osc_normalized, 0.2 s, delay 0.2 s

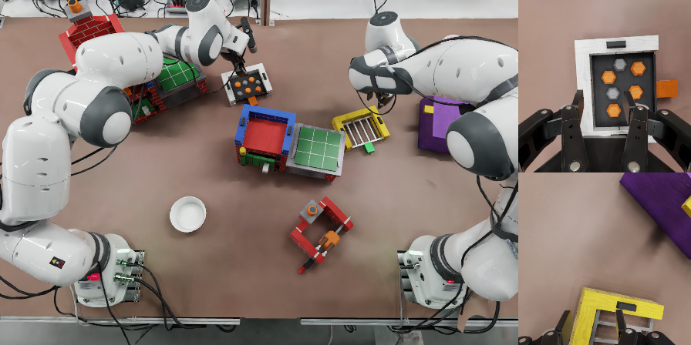R 538 -383 93, -12 -27 -95, -79 -55 26, 48. L 674 95 99, 12 -30 -95, -96 -26 -4, 48. Camera -68 31 1063, 32 0 -95, 1 -100 0

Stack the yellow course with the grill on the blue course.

[0.000, 0.061, -0.021, 0.058, -0.055, -0.076, -0.09, 0.019, 0.022, -0.018, 0.010, 0.031, 0.008, -0.10]
